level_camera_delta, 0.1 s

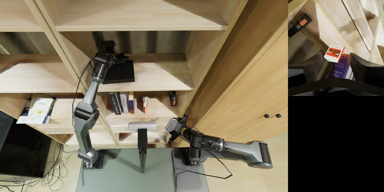R 176 759 316, -30 71 64, -56 41 -72, 55. L -151 547 650, 13 60 79, -99 10 8, 52. Camera 917, 1 83 56, 100 -1 0

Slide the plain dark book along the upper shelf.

R500500500500500500501 L502528480486498499501
